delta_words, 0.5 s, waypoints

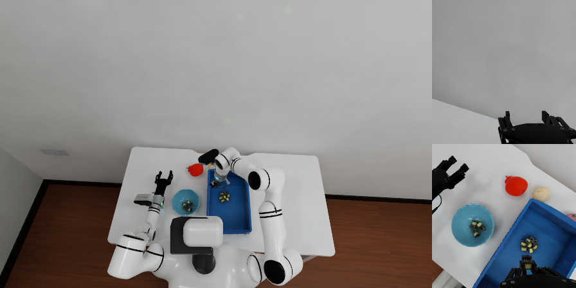R 18 1169 499, -8 99 9, 82 2 57, 14. L -264 1263 610, 15 6 99, 92 -36 -12, 62. Camera 1417, 1 84 54, 100 -1 0

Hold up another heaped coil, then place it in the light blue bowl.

R left 18 up 35 near 2 tipnear 2 cw 10 close 14
